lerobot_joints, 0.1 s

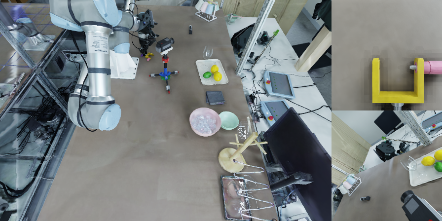R joints 14 -88 150 -59 68 78, 329 -155 444, 58 62 -53, 17 -73 -67, 66. L joints -6 -104 -115 -97 -93 -63, 170 189 14, 0 0 -100, -40 -92 0, 30. Camera 439 -1150 1009, -3 58 -82, 100 6 0
{"right_j1.pos": 13.9, "right_j2.pos": -88.3, "right_j3.pos": 150.5, "right_j4.pos": -58.7, "right_j5.pos": 67.6, "right_j6.pos": 78.4, "right_grip.pos": 75, "left_j1.pos": -5.9, "left_j2.pos": -104.2, "left_j3.pos": -114.8, "left_j4.pos": -97.0, "left_j5.pos": -93.1, "left_j6.pos": -62.6, "left_grip.pos": 35}

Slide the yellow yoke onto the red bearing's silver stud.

{"right_j1.pos": 19.8, "right_j2.pos": -80.6, "right_j3.pos": 150.7, "right_j4.pos": -65.5, "right_j5.pos": 75.7, "right_j6.pos": 112.1, "right_grip.pos": 37, "left_j1.pos": -5.8, "left_j2.pos": -104.2, "left_j3.pos": -114.9, "left_j4.pos": -96.9, "left_j5.pos": -93.0, "left_j6.pos": -62.6, "left_grip.pos": 35}
